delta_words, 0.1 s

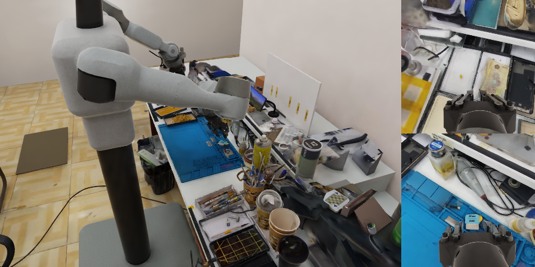R 96 800 1130, 24 91 33, 80 0 -59, 48. L -72 771 1567, 35 91 24, 57 0 -82, 15. Camera 852, 0 57 82, 100 1 0

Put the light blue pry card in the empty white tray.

R right 5 down 10 away 6 tipnear 1 cw 5 tipright 1 open 1 L right 0 open 1
